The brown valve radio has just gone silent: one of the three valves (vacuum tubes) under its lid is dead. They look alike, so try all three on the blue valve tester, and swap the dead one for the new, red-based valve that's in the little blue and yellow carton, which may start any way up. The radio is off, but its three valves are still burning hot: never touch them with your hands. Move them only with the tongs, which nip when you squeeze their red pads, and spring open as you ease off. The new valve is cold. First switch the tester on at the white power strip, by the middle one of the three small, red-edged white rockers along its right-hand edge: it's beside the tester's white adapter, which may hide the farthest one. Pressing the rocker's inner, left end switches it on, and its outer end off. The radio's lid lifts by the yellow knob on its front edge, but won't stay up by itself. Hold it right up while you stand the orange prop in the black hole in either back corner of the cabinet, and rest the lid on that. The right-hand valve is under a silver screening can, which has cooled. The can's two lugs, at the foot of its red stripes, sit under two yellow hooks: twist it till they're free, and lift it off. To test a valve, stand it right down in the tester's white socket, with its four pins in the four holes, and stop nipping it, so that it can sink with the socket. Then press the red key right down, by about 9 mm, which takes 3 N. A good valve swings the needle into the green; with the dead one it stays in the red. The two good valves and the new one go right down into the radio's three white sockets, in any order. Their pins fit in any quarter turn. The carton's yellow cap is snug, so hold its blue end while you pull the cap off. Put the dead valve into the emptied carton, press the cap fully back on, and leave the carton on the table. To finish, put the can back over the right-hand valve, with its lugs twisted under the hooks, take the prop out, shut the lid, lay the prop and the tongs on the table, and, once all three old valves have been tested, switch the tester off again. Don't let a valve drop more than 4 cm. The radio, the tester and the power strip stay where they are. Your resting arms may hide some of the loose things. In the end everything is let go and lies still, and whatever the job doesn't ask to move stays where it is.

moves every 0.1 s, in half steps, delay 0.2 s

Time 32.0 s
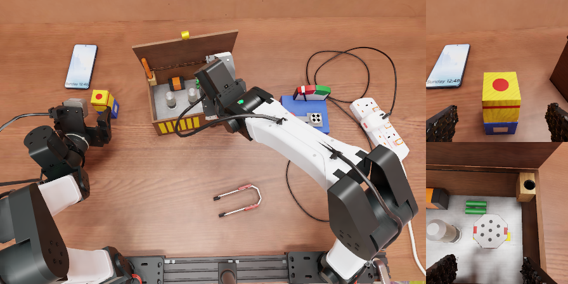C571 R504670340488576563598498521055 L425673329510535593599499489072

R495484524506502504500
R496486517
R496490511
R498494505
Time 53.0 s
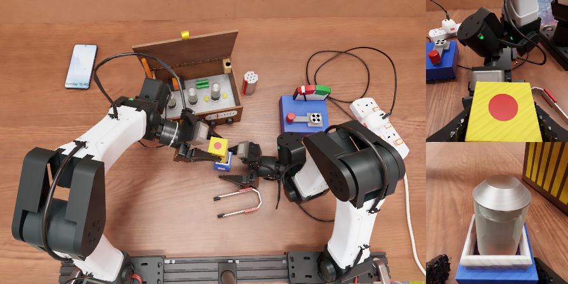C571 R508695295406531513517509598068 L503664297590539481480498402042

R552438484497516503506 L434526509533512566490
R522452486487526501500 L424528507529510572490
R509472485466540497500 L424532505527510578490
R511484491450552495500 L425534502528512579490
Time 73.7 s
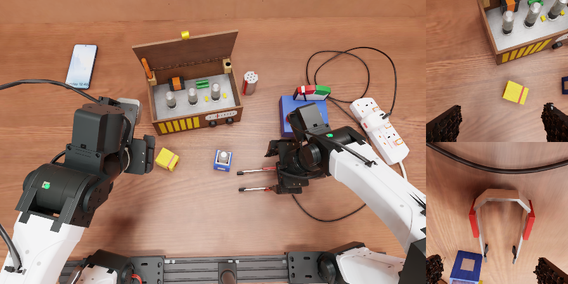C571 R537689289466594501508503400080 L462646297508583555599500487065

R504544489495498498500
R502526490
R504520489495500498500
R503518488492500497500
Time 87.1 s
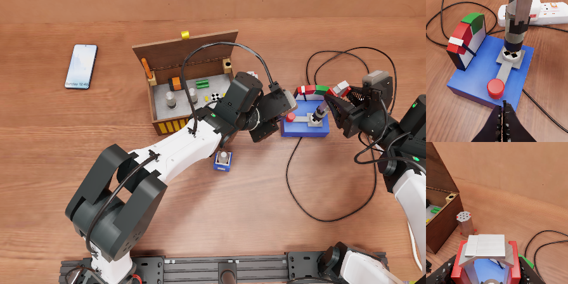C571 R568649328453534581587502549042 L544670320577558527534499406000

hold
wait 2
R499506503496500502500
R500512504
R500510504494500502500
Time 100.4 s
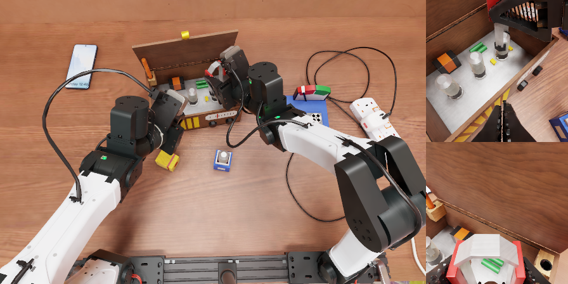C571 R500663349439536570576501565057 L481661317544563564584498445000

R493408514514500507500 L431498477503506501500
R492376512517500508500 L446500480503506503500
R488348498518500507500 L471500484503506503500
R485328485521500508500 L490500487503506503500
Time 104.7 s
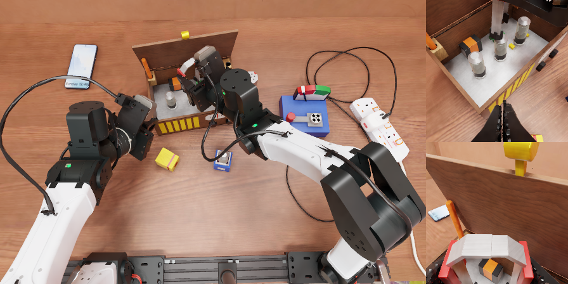C571 R485654345436526573575500566058 L467661313544563564583499444000

R499550503493500494500
R498534501494500496500
R498526501
R500524500
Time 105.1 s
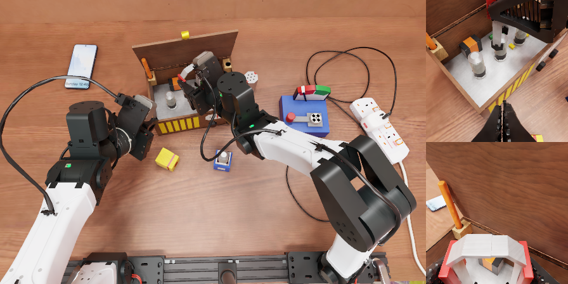C571 R485660345437530572575501566058 L467661313544563564583499444000

R500524500
R500526500
R500524500
R500516500
R500506500
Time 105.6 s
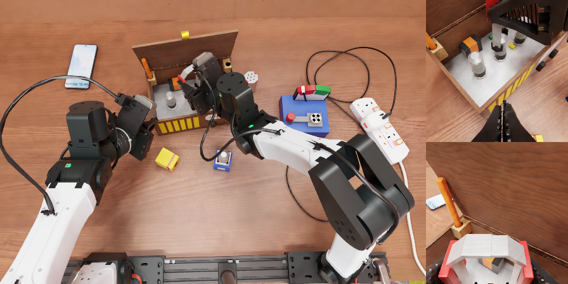C571 R485662345437531571575501566058 L467661313544563564583499444000

hold
R500502500500500500478
R500502500500500500478
R500502500500500500488
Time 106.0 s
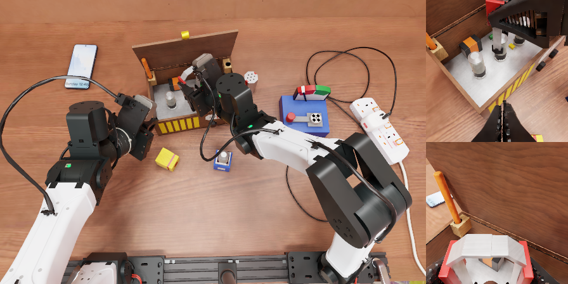C571 R485663345437532571575501566048 L467661313544563564583499444000

R500502500500500500493
R500502500500500500493
R500502500500500500493
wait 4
R501486497503500501490
R501470497505500502490
R503450497509500505490
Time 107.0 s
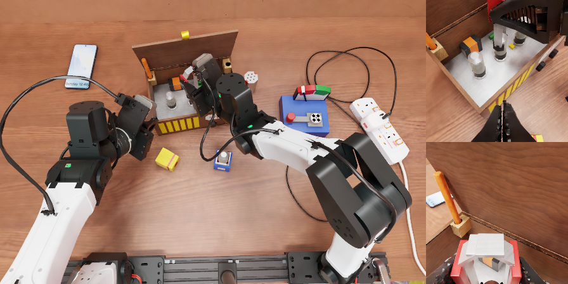C571 R485663345437532571575501566043 L467661313544563564583499444000

R504428494512500508490
R505410491515500509490
R507394491516500513490
R502374475515500509504
R496366460509500505500
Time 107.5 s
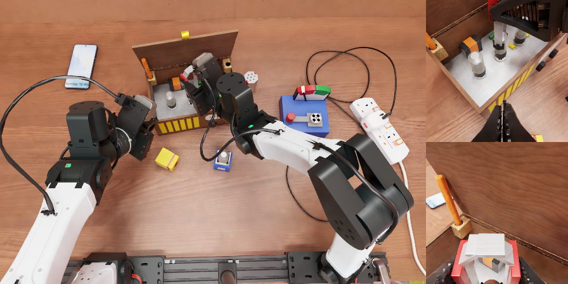C571 R485659345437530572575501566042 L467661313544563564583499444000

R515352459505502502500
R530336463507502506500
R575374463507504506500 L534490514504508500500
R609424459504506505500 L569482529510514502500
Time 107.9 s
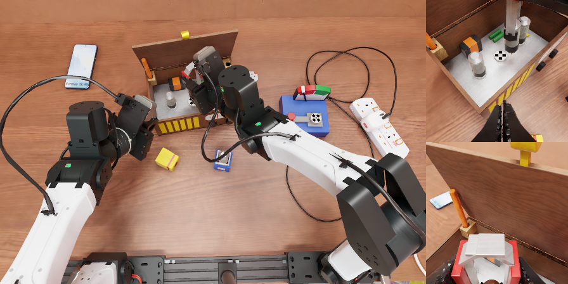C571 R488649340439537570576501565042 L467661313544563564583499444000

R641460463501508502500 L613492530507524501500
R648484460497506499500 L637500530504526500500
R641480459501504502500 L651506526504528498500
R636474456505500502500 L655510525501528497500
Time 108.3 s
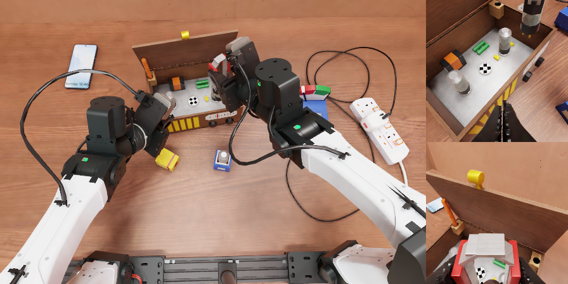C571 R509641337445537575581502558042 L483661316552561560574501433000

R632482454505498502500 L658512523501530497500
R629494451505496502500 L660514522501530497500
R624508449503496503500 L665512518503534497500
R619516448503494501500 L669514512502536495500
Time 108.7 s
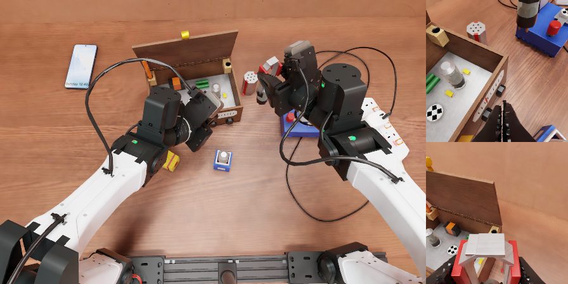C571 R536639334451536579586503551042 L509665318564560548559500420000

R614526451501492502500 L663514510502536495500
R606532454502490504500 L659516505500536496500
R575532457503488503500 L620510500500528496500
R546532460505486502500 L583504497501522497500
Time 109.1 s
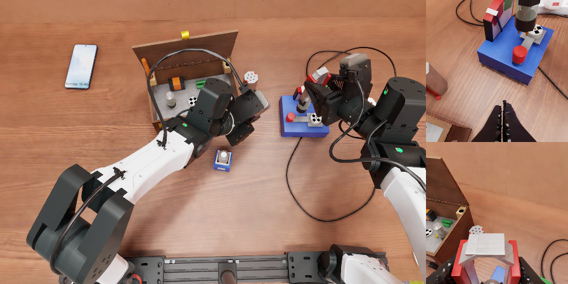C571 R562643331457538582589505545042 L534670320572560535544499410000

R514524477509484500500 L546498495501514497500
R500516491513486499500 L530494498501510497500
R488508492511488500500 L524496496502508499500
R487510486503490501500 L523498497502508499500
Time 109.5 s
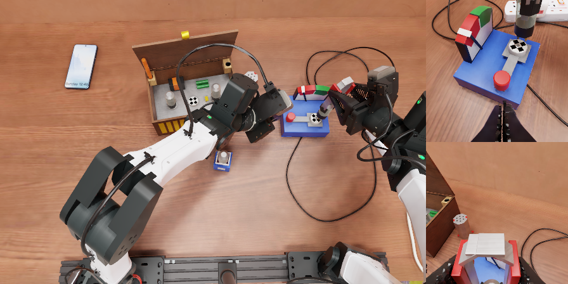C571 R570646329456534583588502547042 L541671320575559530538499407000

R488512483499492503500 L523498497502508499500
R488510483499494503500 L522500495502508499500
R489510485 L517500495
R491508484 L509500496
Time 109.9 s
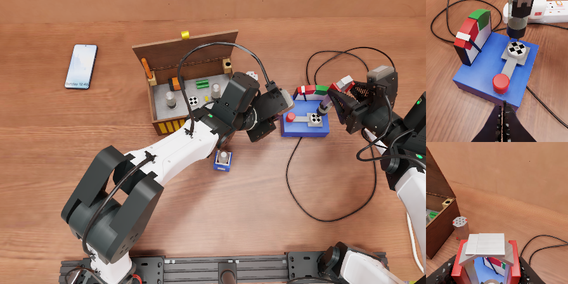C571 R570646330454532583588500548042 L543670320575559529536499407000

R492504486 L504498500
R494498492
R495494493
R498492496
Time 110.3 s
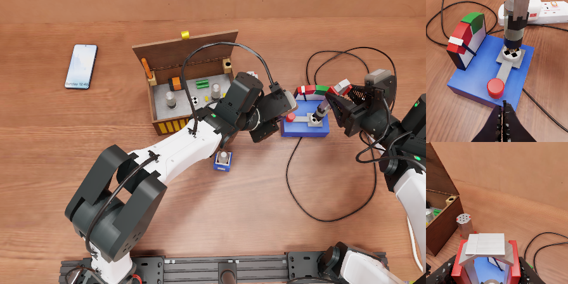C571 R569648328452533581587503550042 L544670320576559527534500406000

R499492498
hold
hold
hold
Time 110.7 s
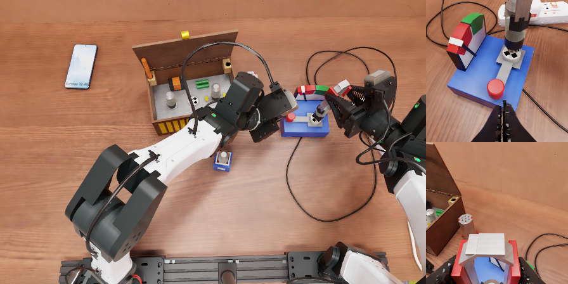C571 R568647328452532582586502550042 L544670320576559527534500406000

hold
R502506504
R502512506
R502512506498500501500
R502514506
R502512506
R502514506
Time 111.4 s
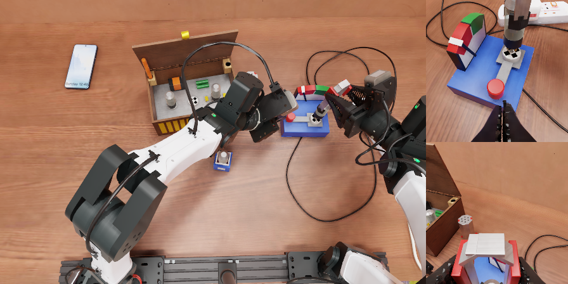C571 R568647328452531582586501550042 L544670320576559527534500406000

R502512506
R502514506
R502510504
R502504504
hold
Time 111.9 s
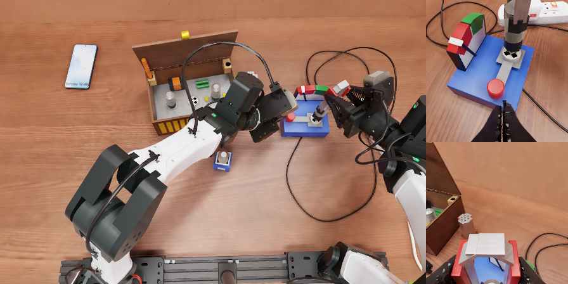C571 R568649328452533581586502550042 L544670320576559527534500406000

hold
hold
hold
R501504502498500501500
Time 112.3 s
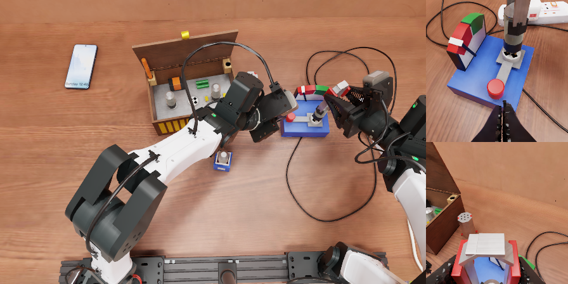C571 R568649328452533581586503550042 L544670320576559527534500406000

R502510504
R502514504496500500500
R502516504494500501500
R501516502
R501510502
R500504500
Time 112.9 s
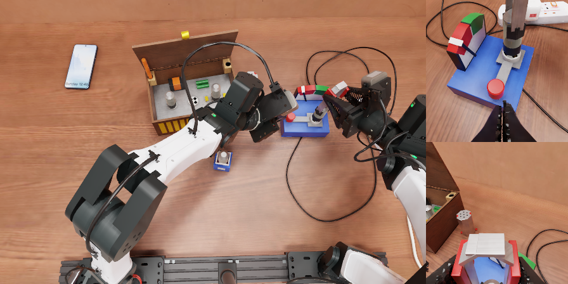C571 R569652329451534580586504550042 L544670320576559527534500406000

hold
R500504500
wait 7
R500500500498500501515 L518508512
R500496500500500500515 L534514524501498502500
R501492502502500499509 L546518526
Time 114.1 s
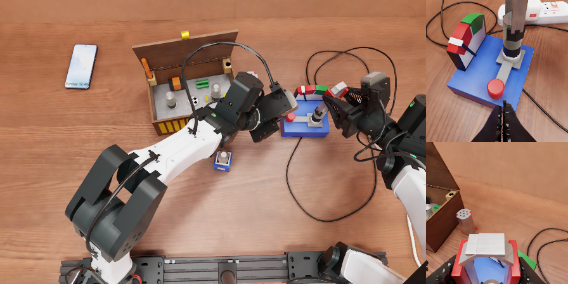C571 R569653329451535580586505551048 L545670321576558528534500406000

R501488502 L547518523498500501500
R501488502 L526530509496498502500
R502486504 L503548497495496504500
R502486504 L498544494497496503500
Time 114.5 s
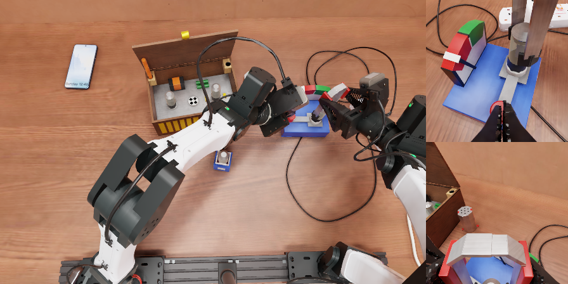C571 R569653328451536579586506551058 L552674325576559526533499406000

R502486504 L498542496499496503500
R502486504 L498544496
R502488504 L497546497497498503500
R501488502 L495540493
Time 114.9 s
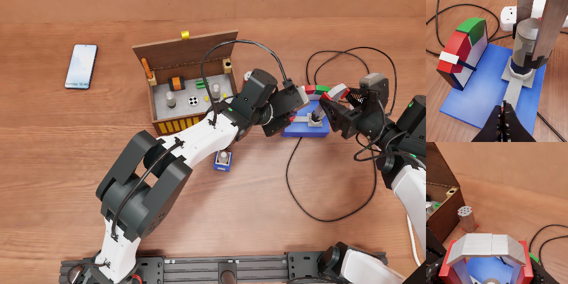C571 R569653328451536579586506551058 L553676326577557527533500406000

R501492502 L492536491495498504500
R501492502 L491536489493498505500
R500494500 L491536489494498507500
R500494500 L491536489494498507500
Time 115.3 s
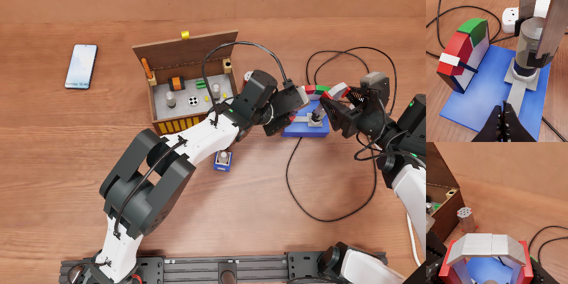C571 R569652329451535580586505551058 L554677326578556528533501406000

R500496500 L489536490494498507500
R500496500 L489536490493498505500
R500496500 L491532489493498505500
R500496500 L492524492495498504500
L496516495
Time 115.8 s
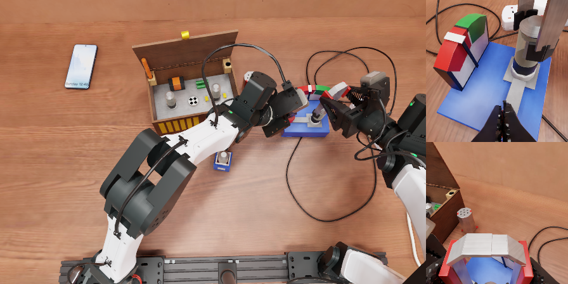C571 R569652329451535580586505551058 L553679326577557528533500406000

L496516495
L496516495
L496516495
L495522493
L496530491
L494530492
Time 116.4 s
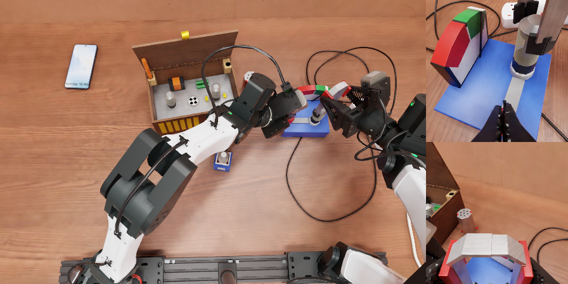C571 R569652329451535580586505551058 L553679326578556528534500406000

L494530492496500506500
L494528492494500507500
L494528492494500507500
L494528492494500507500
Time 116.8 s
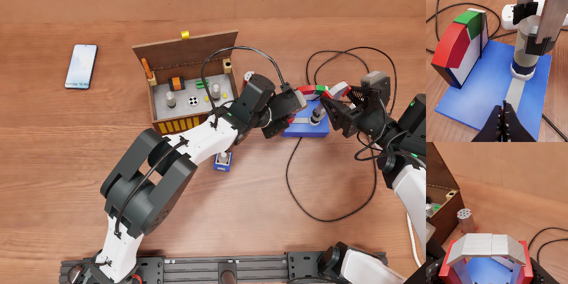C571 R569652329451535580586505551058 L553679326578556528534501406000

L495526493496500506500
L497526493496500506500
L494528492496500506500
L494528492494500507500
L494528492494500507500
L503472501502500499500
L512416512510500493500
L511404510510500493500
L510396509512500493500
L480416498508498494500
L449436487505496496500
L443448479503498497500
